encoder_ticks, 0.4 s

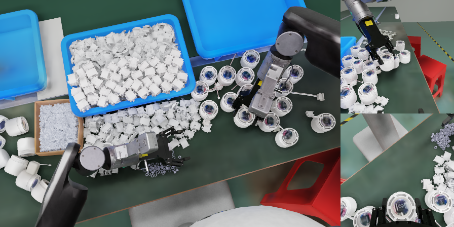R joints 106 48 -133 -82 41 -35 77, 334 -217 116, -45 35 -82, 62 79 -1, 52. L joints -9 37 32 -111 -14 21 -57, 292 -19 112, 1 -90 -43, -100 -1 0, 69. Camera 181 37 952, 24 -5 -97, -22 -97 0
3259,2597,536,1120,2516,1646,2926,52,1940,2474,2416,780,1885,2286,1394,69

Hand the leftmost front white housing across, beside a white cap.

3328,2675,525,948,2531,1881,2807,12,1940,2474,2416,780,1885,2286,1394,69
